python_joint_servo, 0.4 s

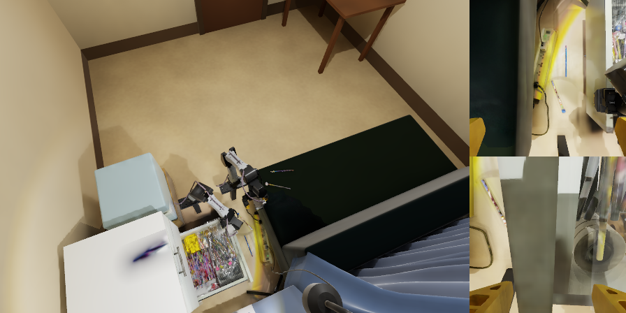R joints 36 110 64 -45 1 36, 257 28 183, -1 -1 -100, 0 -100 1, 57. L joints 13 77 99 -84 5 12, 273 209 500, 46 2 -89, 0 -100 -2, 94. Camera 609 -64 1914, -43 17 -89, 36 93 0
right.servo_j([0.626, 1.921, 1.114, -0.787, 0.012, 0.635])
right.gripper.move(0.057)
left.servo_j([0.224, 1.348, 1.720, -1.474, 0.094, 0.209])
left.gripper.move(0.094)

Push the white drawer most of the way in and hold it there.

right.servo_j([0.637, 1.926, 1.116, -0.777, 0.003, 0.645])
right.gripper.move(0.015)
